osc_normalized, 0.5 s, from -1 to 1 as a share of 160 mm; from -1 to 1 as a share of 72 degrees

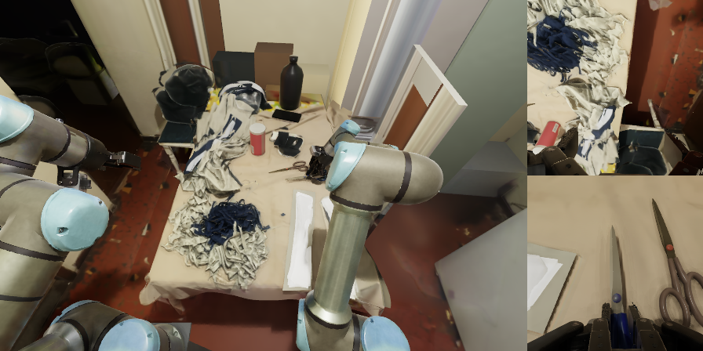R 688 -244 30, -4 42 -90, 100 9 0, 22. L 377 357 444, 50 -1 -87, 2 100 0, 88. Camera -47 -15 907, 64 -1 -77, -1 -100 0

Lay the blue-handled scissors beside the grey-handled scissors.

[0.001, 0.005, -0.055, 0.001, 0.002, -0.004, 1.00, 0.000, 0.000, 0.000, 0.000, 0.000, 0.000, -1.00]
